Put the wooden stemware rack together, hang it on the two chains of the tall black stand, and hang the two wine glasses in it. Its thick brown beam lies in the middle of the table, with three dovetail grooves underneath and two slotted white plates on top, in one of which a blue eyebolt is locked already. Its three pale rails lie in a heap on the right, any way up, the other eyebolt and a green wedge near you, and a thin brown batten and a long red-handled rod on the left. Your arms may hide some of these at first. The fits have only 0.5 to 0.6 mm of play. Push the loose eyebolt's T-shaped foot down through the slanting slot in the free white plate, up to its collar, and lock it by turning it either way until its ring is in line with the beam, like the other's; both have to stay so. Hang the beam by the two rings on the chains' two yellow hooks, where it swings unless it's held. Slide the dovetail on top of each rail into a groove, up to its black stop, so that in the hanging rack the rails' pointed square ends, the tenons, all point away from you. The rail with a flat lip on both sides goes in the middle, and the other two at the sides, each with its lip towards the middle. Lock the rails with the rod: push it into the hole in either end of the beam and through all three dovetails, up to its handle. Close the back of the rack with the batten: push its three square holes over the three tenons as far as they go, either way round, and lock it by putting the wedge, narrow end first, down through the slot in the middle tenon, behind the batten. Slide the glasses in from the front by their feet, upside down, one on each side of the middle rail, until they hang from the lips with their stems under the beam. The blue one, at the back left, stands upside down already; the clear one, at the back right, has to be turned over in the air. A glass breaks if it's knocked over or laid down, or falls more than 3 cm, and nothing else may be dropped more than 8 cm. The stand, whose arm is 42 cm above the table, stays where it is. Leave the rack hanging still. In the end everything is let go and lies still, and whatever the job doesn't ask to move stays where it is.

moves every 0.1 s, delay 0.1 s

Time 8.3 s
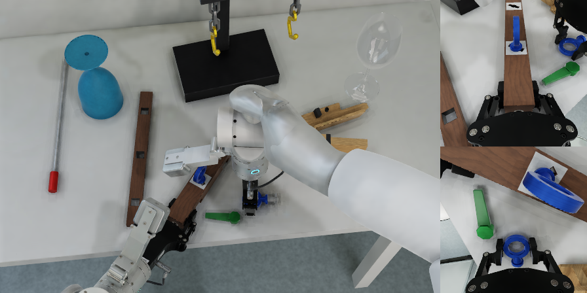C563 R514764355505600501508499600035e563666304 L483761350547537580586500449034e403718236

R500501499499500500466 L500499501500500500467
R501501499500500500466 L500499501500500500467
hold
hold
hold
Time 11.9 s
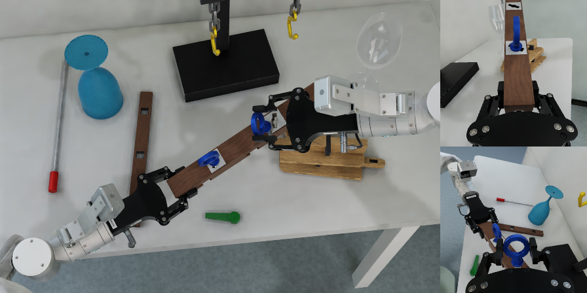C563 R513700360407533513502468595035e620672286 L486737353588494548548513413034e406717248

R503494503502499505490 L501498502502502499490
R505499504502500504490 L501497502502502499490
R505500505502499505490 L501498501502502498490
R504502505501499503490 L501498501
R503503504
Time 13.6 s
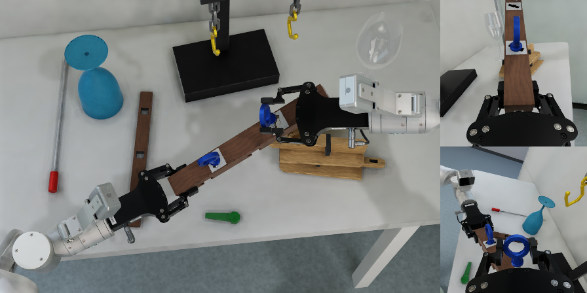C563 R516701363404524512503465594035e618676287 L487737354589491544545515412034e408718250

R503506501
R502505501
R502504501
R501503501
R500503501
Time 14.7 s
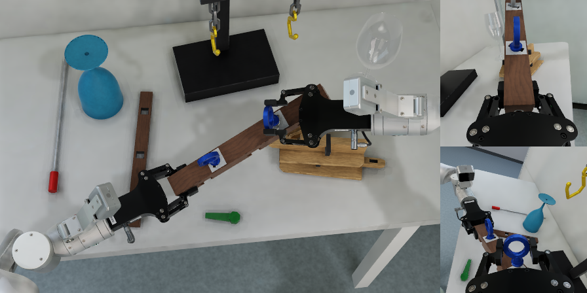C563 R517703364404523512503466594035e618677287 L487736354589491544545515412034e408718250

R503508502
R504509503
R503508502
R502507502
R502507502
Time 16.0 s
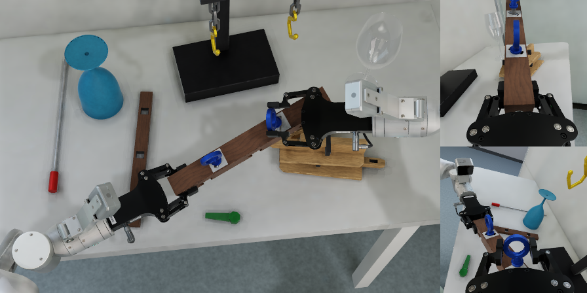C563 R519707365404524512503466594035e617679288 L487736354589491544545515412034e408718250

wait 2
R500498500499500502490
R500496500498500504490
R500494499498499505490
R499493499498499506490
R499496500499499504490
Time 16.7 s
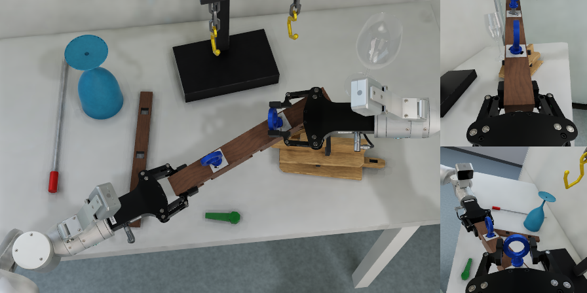C563 R519706365402518511505470595035e616680288 L487736354589491544545515412034e408718250

R500500501
R500500502
R501500502
R500500501
R499500501
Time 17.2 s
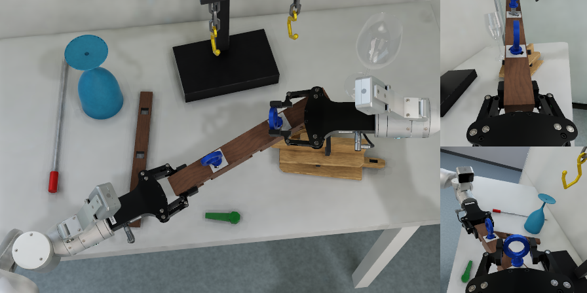C563 R519707365402518510505470595035e616681288 L487736354589491544545515412034e408718250

R499500500
R499500499
R500502500
R501503501
R501504502
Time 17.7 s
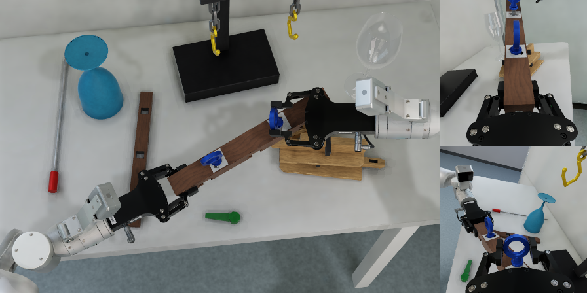C563 R520708366402517510505470595035e615682288 L487736354589491544545515412034e408718250

R501505502
R501504502
R500503501
R500502501
hold
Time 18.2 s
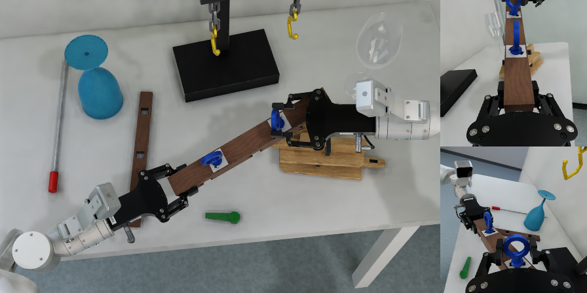C563 R521710366402517510505470595035e615683289 L487736354589491544545515412034e408718250

hold
hold
hold
R500501500502507503490
R500502501505514506490
R501503498505516506490 L501501498
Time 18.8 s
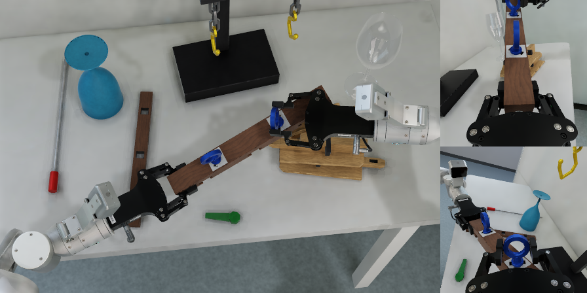C563 R520711367404511524519466592035e619684285 L486736354589491545546515412034e408718250

R501501497504515506490 L501501498
R500500496505515505490
R500499497505516505490
R499499497505516506490
R499500497505516506490
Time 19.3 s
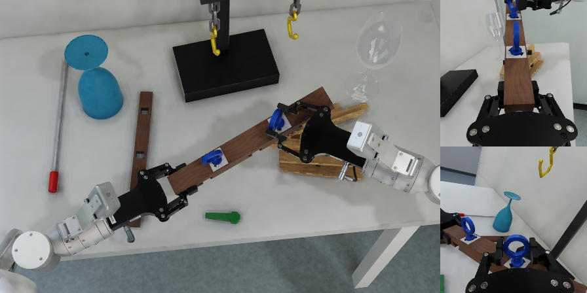C563 R521711367415498552549462579035e626687276 L487736354589490544545515412034e408718250

R499500497504516506490
R499500497504516505490
R499500498505516505490
R499500498505516506490e495519496
R498500498504516506490e492522498
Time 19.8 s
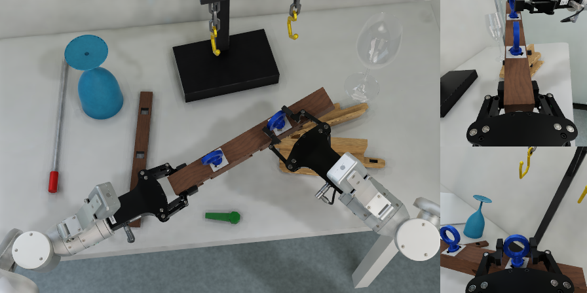C563 R521711367432486572571461559035e626692273 L487736354589491544545515412034e408718250

R498499499504516506490
R498499499505516506490
R498499499505516506490
R498499499503509503490
R497499499
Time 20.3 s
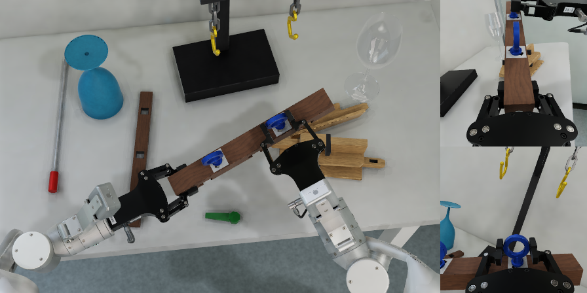C563 R521711367456476586587465535035e620701274 L487737354589491544545515412034e408718250

R498498499
R498498499
R498498499
R498498499
R498498499
R498498499
R498498499
R499499499
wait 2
R499499500500499500514
R499499500500500500510
R500500500500500500509
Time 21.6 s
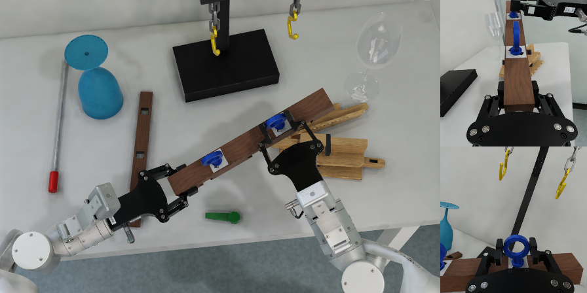C563 R520710367455475585587465536044e620702274 L487737353589491544545515412034e408718250

R503502502 L499499502
R503502502 L499499502
R503502502 L499499502
R502502501 L498499502
R502501501
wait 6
R501501497
R503502494
R505504487
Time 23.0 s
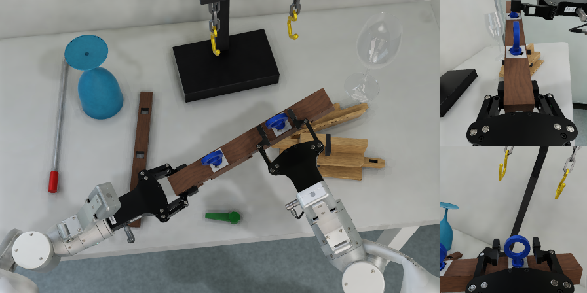C563 R521711366455475586587465535045e621702273 L487736354589491544545515412034e408718251

R507505482
R508508481498498499500 L499500500
R510509483496497498500 L497500500
R512510490493495495487 L493500500
R513511496491494493487 L490500500500498500490
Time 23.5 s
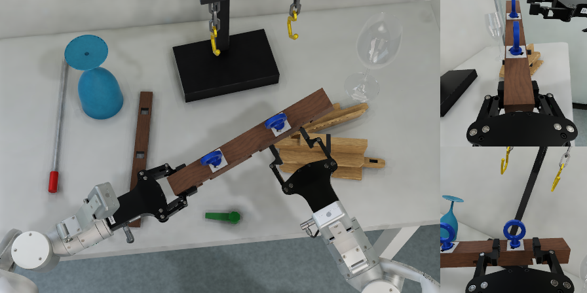C563 R527715359451482585584464541041e627697268 L486736354589491544545515412034e408718250

R515508503490493491491 L488501500
R515509506488491490500 L487502499500497500490
R516507509488491490500 L486502499500497501490
R516506510489492490500 L486502499499497500490
R517506510489492490500 L486502499499497500490
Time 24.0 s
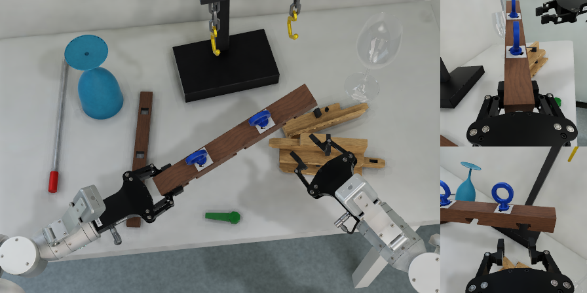C563 R534722362438511577569461561033e634687263 L479736354587491548549515414034e406717248

R518507510489492490500 L486502499
R518506511489492490500 L486502499500497500490
R517506511488492490500 L486502500500497500490
R518505512489492490500 L486503499499497500490
R517506511489492490500 L486502499499497500490
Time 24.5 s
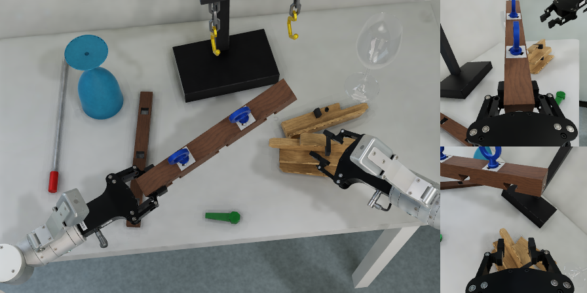C563 R542728366431540561550465579033e635680264 L472736354585490552553515416034e403715245

R517507511488492490500 L486502499500497500490
R516507511488491489500 L486502499500497500490
R517508512489491489500 L486502500
R517509511489492490500e484498526 L486502499499497501490
R518510511488492490500e481498528 L486502499500497501490
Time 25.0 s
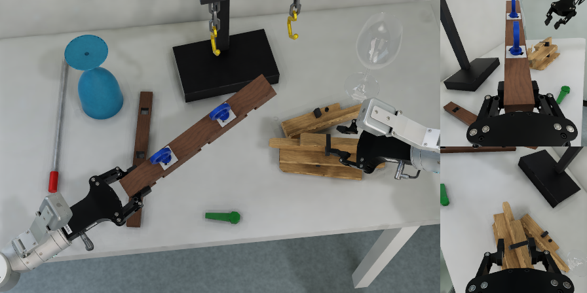C563 R551734369434565538529476593033e629677274 L466736353582491556557515419034e401714242

R516508512488492490500 L486502499500497500490
R516507512489493490500 L487502499
R514507509490494492500 L488503499499498500490
R511506507492495493500 L490503499
R509506506494496494500 L492502499499498500490
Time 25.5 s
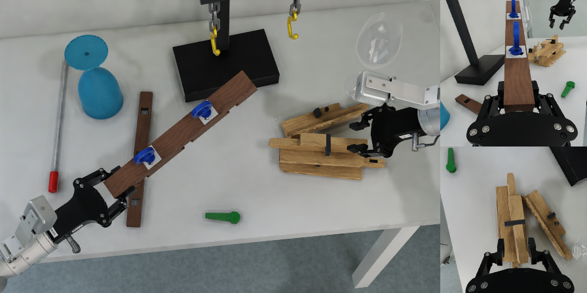C563 R558738373442580516514491599033e618674287 L460736353580490559560515421034e399713240

R507504505495497496500 L494502499
R507504504496497496500 L495502499
R506504504496497496500 L495502500500499501490
R504503503497498497500 L496502499
R504503503498498497500 L497502499
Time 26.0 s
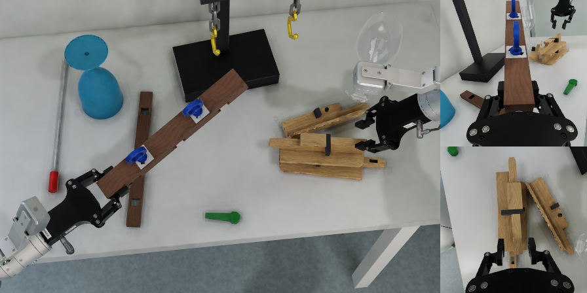C563 R560739375447584507509497600033e609673294 L457736353579491561561515422034e399712239

R505504502497497497500e483493511 L497502499
R502502501498498498500e487493508 L497502499
R504501501 L498501499
L500501499
hold
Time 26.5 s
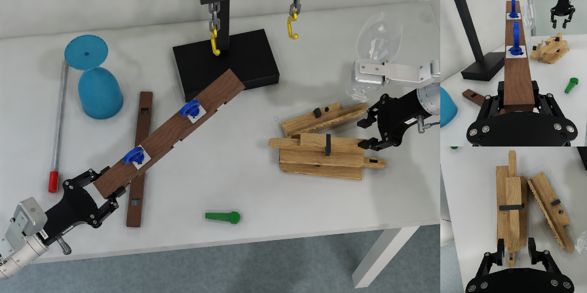C563 R562740376449586504507500600033e605671297 L456736353579491561561515422034e398712239

L500502499
L500502499
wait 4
R497505500
R495509500
R492515499
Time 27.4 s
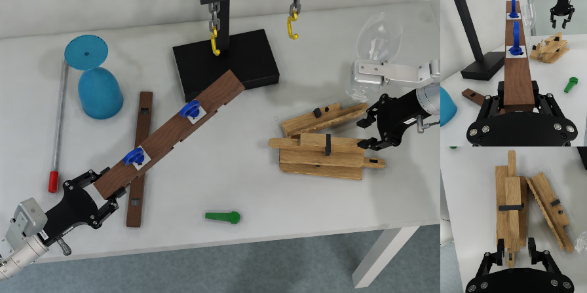C563 R561741376449586504506499600033e604672297 L456736353579491561561515422034e398712239

R491516499
R491515498
R495509498
R496508499
R495508500e495497503
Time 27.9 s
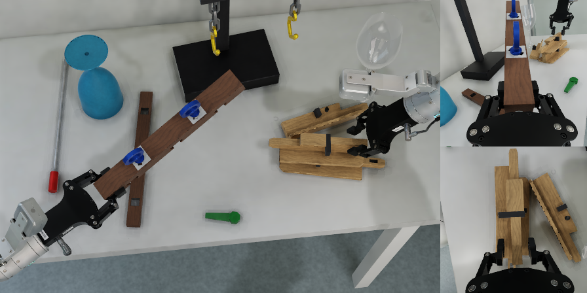C563 R558747376449586504506499600033e603674297 L456736353579491561561515422034e398712239

R495509500e494497503
R499508500
R498505500
R496505500
R496506499
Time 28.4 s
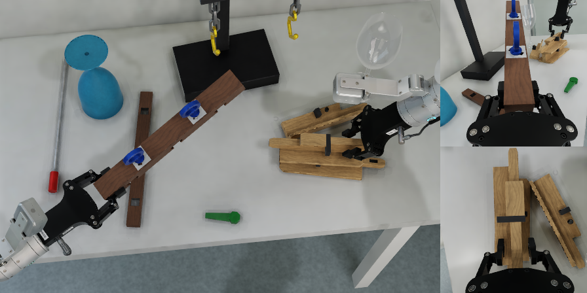C563 R556750376449586504506499600033e601674298 L456736353579491561561515422034e398712239

R497505499499500500468
R499503499499500500468
R499501500500500500480
R499501500500500500487
R499501499500500500487
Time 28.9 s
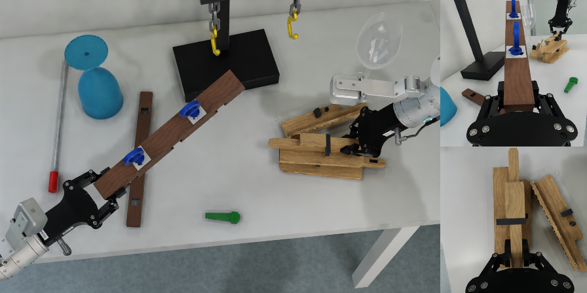C563 R556751376449586503506500600014e600674298 L456736353579491561561515422034e398712239

R500501499500500500487
hold
hold
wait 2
R500497500
R500493500
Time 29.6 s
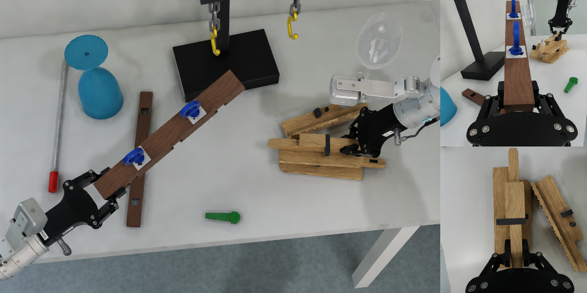C563 R555751375449586503506500600014e601673298 L456736353579491561561515422034e398711239

R500484500
R500475502
R498472499499503501490 L503496500499499501490
R497473496498505502490 L506493499497500503490
R493479490497508505490 L511486498495501507490
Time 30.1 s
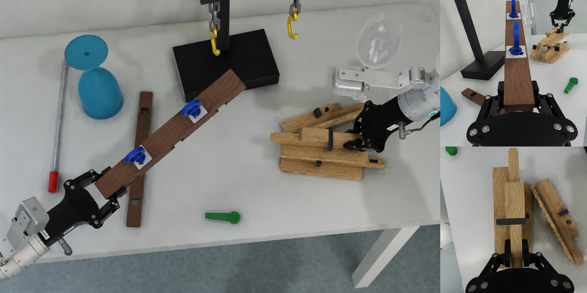C563 R556742374449586503510503599014e605669296 L458736353579494561561514422034e397709238

R490485485495511506490 L514480498494501510490
R488491480493513506490e524491483 L518471497493502511490
R486492479493513507490e524493482 L519470497492502513490
R489495476492514506490 L520468498493502513490
R489494477492514507490 L520467498493502513490
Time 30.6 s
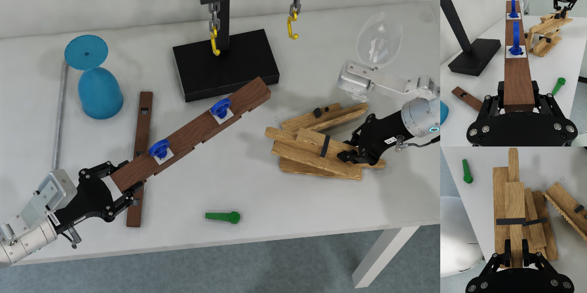C563 R551738364442581505534518592014e617667288 L466726351579521558556512418034e391699238

R486494477493514508490 L520466498493502512490
R487495477493514507490 L520465499493502512490
R487495475492514507490 L521465499493503512490
R487494476492514507490 L523464498493503512490
R488494477492514507490 L524464499493503512490
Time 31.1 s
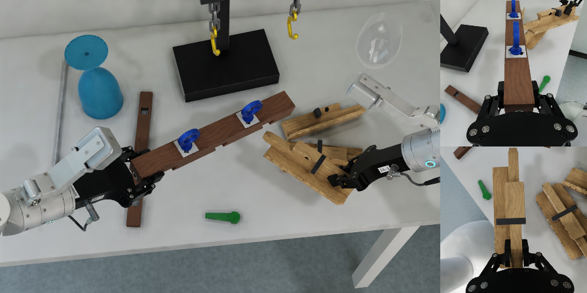C563 R545736351434574511556538574014e629670276 L476712350571552547551508414034e393692251

R487494477492514507490 L524464499493503512490
R488495477492515507490 L524464499493503512490
R488495476492514507490 L524464499493503512490
R489495477493514506490 L524465499493503512490
R489495481494513506490 L521469500494502511490
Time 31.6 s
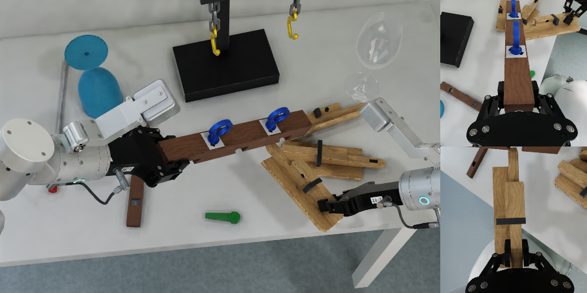C563 R540735340430570518567554551014e635673267 L486699348561572535547504412034e399683267

R493496487496508504490 L515478501497502507490
R495494494497506503490 L511483501497501506490
R495492498497507503490 L509485500496501506490
R496493499498505503490 L505485503499500506490
R498492504499503502490 L504490501499500503490
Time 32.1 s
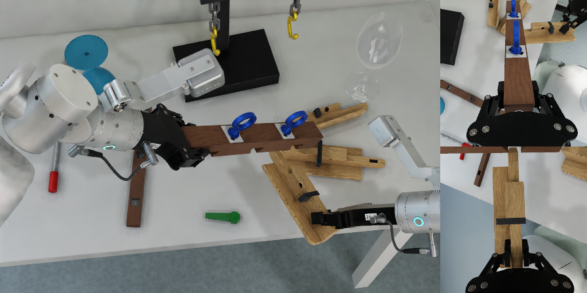C563 R538733335429567521569561538014e638673262 L492691348553580528544502410034e405666276

R500492509 L502495501
R500491510 L501496501
R499491509501501501490 L502497500499500501490e501484498
R499493507 L501497501e500482497
R500493508 L499496503
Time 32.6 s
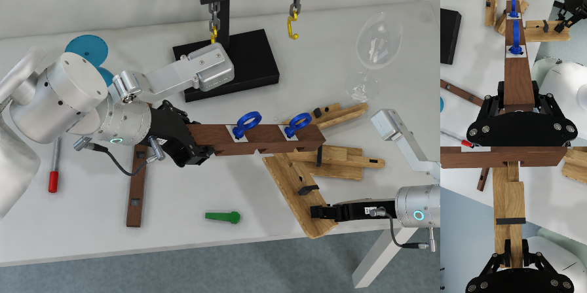C563 R537731338429567522569562536014e637672262 L493690348552582526544501410034e406659277

R500493509 L499498502
R500493508
R499494505 Le499491497
R499495504 Le499491496
R499496503 L498498502
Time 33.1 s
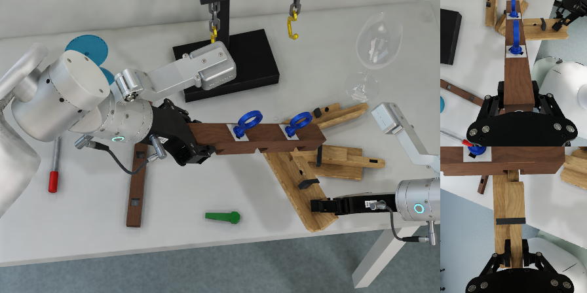C563 R537730340429566522569562536014e637672263 L493690348552582526544501410034e406656276

R500496503
R500496503
R499496503
R499497502
R500498501
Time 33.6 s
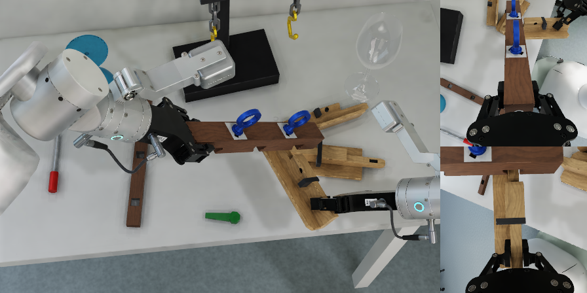C563 R537729340428566523569562537014e637672264 L493690348551582526544501410034e406655276

hold
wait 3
R501499501
R501498501499501500490
R501496502
R502496504499500499490
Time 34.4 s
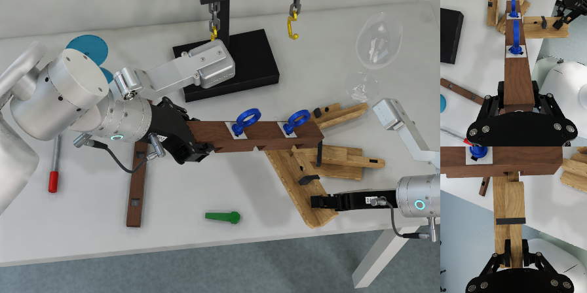C563 R538728341429566523569563535014e636672264 L493690348551582527544501410034e406655276

R501496506
R499497507
R497499507
R497500507
R498500504
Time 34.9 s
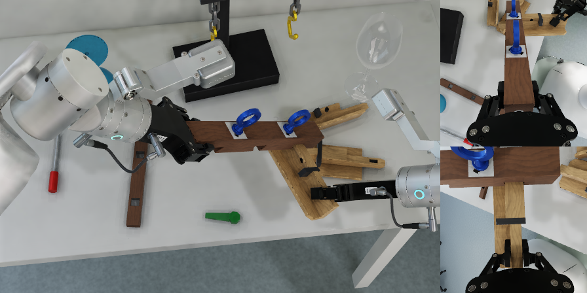C563 R537727344429567522570562535014e635672266 L493690348551582527544501410034e406655276

R498500504
R497500505
R497500505
R498500503
hold
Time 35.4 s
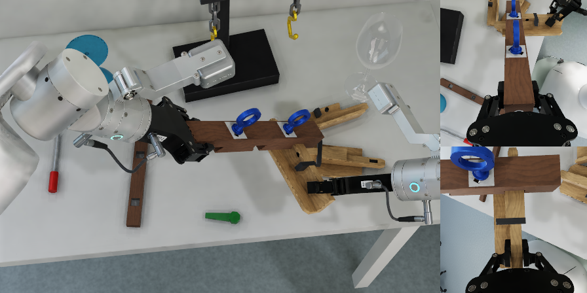C563 R536727346429567522570562535014e634672268 L493690348551582527544501410034e406655276

hold
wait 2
R499501501
R498500503
R497500506
R496500509
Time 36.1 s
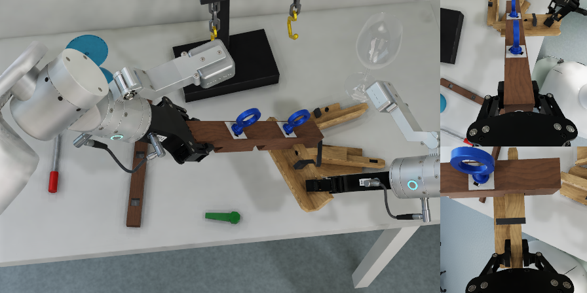C563 R535727347429567522570562535014e633672270 L492690348551582527544501410034e406655276

R495500510
R496499510
R497499507
R497500507
R497500507
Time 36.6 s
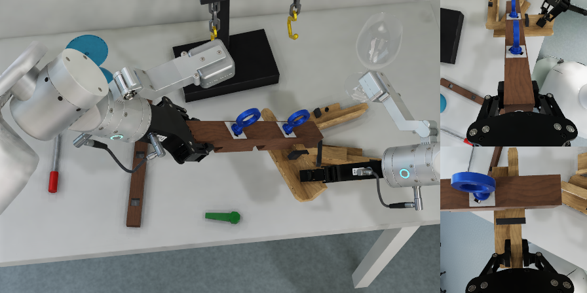C563 R533727351429567522570562535014e631672273 L492690348551582527544502410034e406655276

R497500507
R498500506
R498500504
R499500502
hold
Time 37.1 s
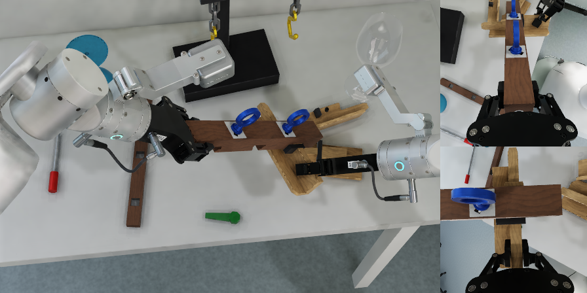C563 R532727354429567522570562535014e629672275 L492690349551581527544502410034e406655276

hold
hold
R500500501500500500514
R500500501500500500512
R500500500500500500510
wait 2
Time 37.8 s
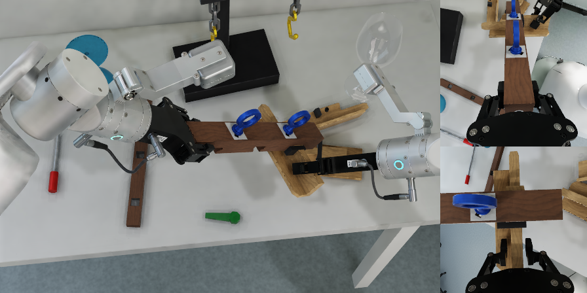C563 R532727354429567522570562535025e630672275 L493690348552582526544501410034e406655276

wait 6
R503498499
R505495498
R510489497
R514485496 Le499489495
R515485498502498499500 L497501500e498486493
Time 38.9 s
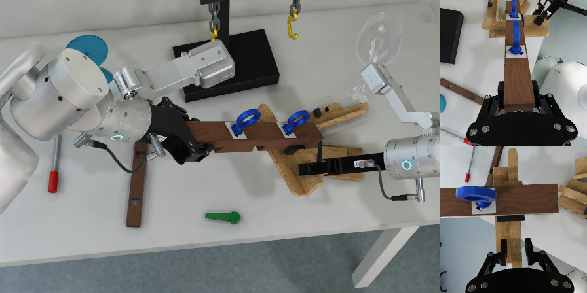C563 R536724353429567522570562535025e631671274 L493690348552581526544501410034e406654275

R513487498503495498500 L494500501
R509494503505491496500 L491502502500499500490
R507500508506488495500 L489503502500498499490
R502504510507486494500 L486504502e493491489
R501506512508485493500 L485505502500498500490e493489488
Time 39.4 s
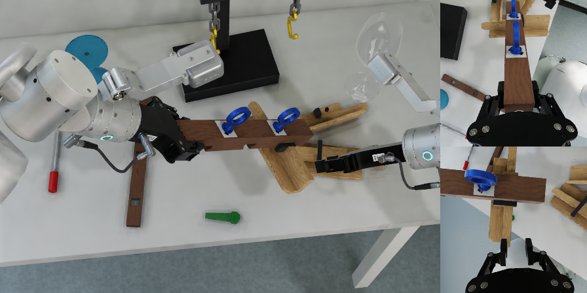C563 R541723354431571516567552553025e629669276 L488691349551581528545501411034e404652272

R500506512508484493500 L483503503
R500508512507484493500e483486521 L484503503500498500490
R501508512507485493500e483483520 L485504503499498499490
R503509512508485492500 L485504503500498499490
R503508513508485492500 L485504503500498499490e494494490
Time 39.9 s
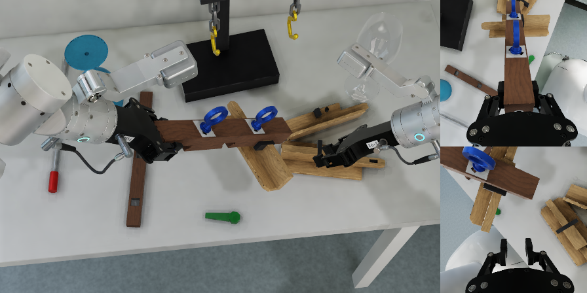C563 R541727360437577508552535578025e621665285 L480693351549582530549502413034e401650268

R502508512508484492500 L484504502500498499490e495492490
R501508512508484492500 L483503503500497500490
R502509512508485492500 L484503503
R502509512508485492500 L485504503500498499490
R502509512508484492500 L485504503
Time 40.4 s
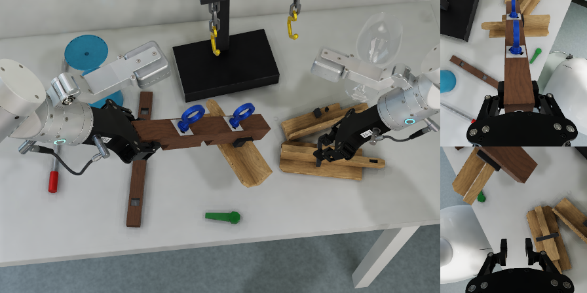C563 R542731365446584503530516594025e611662293 L472695352548582532551503414034e399649264

R502508512508484493500 L484504503499498499490
R502508512508485493500 L484505503499497499490
R502509512508485492500 L485504504
R501509512508484492500 L485504503500498499490e497496493
R502508512508484492500 L485504502499498499490e497495493
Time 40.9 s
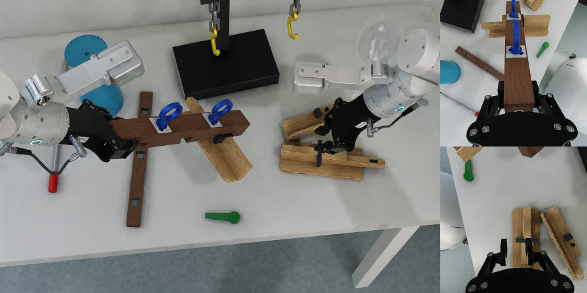C563 R542735371457590503501498600025e600661298 L464698353548582533554502416034e397650262

R502509511507484492500 L484503503500497500490
R502510511507484492500 L484503504
R502510511508484492500 L484503503500498499490
R502510511508485492500 L484503503
R502510511508485492500 L484504503500498499490
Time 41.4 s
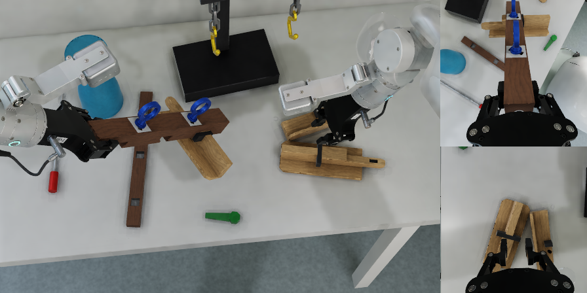C563 R543740377468595506471485595025e591661302 L456699354546582534557502418034e395650259

R502510511508484492500 L485504503500497499490
R502510511508484492500e481499505 L485504503
R501509511507485493500e483499504 L486504503500498499490
R503507510506487493500 L488503502
R502505508505491495500 L491503502500498499490
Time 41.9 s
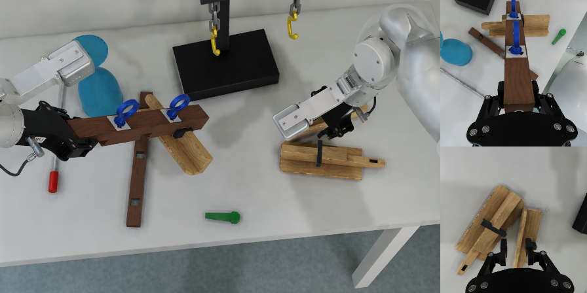C563 R543744383477597512444477580025e583662303 L449701356545582536560503420034e394651257

R501506505504492496500 L492503501
R501505505504492496500 L493503501
R500505505504493496500 L493503501
R500504504503494497500 L495502501
R500503502502495498500 L495502500499499499490
